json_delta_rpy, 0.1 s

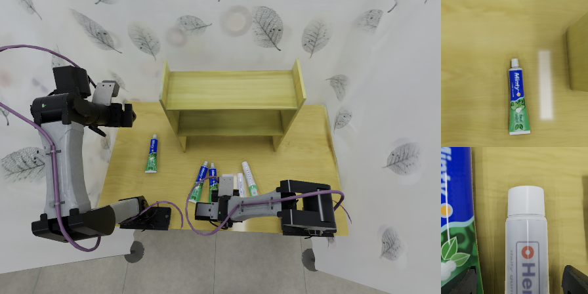R 103 4 37, 57 4 -82, 5 -100 -1, 50. L 274 347 320, 48 -3 -88, -2 -100 2, 90. Camera -74 -3 896, 40 4 -92, 4 -100 -2

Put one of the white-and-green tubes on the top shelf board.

{"right": {"position": {"x": 1.7, "y": -1.9, "z": -2.7}, "rotation": {"roll": -0.6, "pitch": 0.2, "yaw": -0.2}, "grip": 0.54}}
